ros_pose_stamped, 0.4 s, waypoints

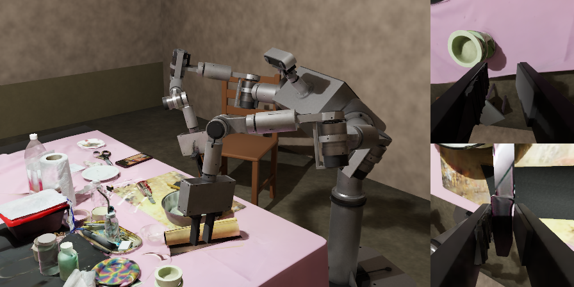R 583 -165 94, -19 25 -95, 57 -76 -31, 22. L 825 428 181, 17 4 -98, -96 -22 -17, 30. Base. Camera 1222 1511 866, -35 -87 -34, -93 38 0
right_pose: {position: {x: 0.5825, y: -0.1653, z: 0.0940}, orientation: {x: -0.937, y: -0.314, z: 0.049, w: 0.148}}
right_gripper: {position: 0.0223}
left_pose: {position: {x: 0.8254, y: 0.4283, z: 0.1810}, orientation: {x: -0.779, y: 0.621, z: -0.054, w: 0.069}}
left_gripper: {position: 0.0300}
base: {forward: 0.0000, left: 0.0000, turn_left: 0.000}

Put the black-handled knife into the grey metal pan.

right_pose: {position: {x: 0.5824, y: -0.1653, z: 0.0941}, orientation: {x: -0.936, y: -0.314, z: 0.049, w: 0.148}}
right_gripper: {position: 0.0098}
left_pose: {position: {x: 0.8254, y: 0.4283, z: 0.1810}, orientation: {x: -0.779, y: 0.621, z: -0.054, w: 0.068}}
left_gripper: {position: 0.0285}
base: {forward: 0.0155, left: 0.0028, turn_left: 0.019}
